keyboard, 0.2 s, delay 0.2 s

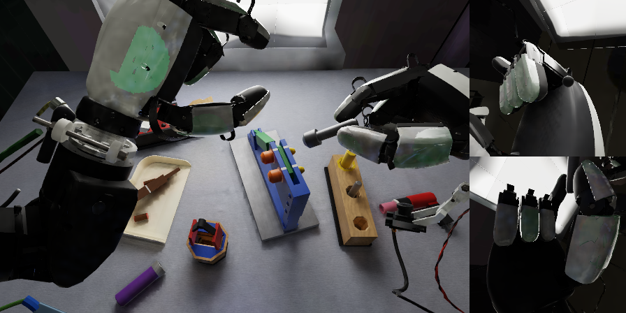R 113 245 210, -91 -42 5, -5 -2 -100, 10, tips 47 89 67, 47 54 69, 23 73 8, 36 71 -7, 49 71 -22. L 15 184 237, 98 15 16, 3 -80 61, 34, tips 27 -103 76, 27 -41 79, 18 -73 13, 35 -70 1, 50 -70 -13. Camera 500, -3 82 57, 100 4 0

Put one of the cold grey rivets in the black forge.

R> a5 r10 w5 k1 e1 j5 x10 L> z6 index 0 1 0
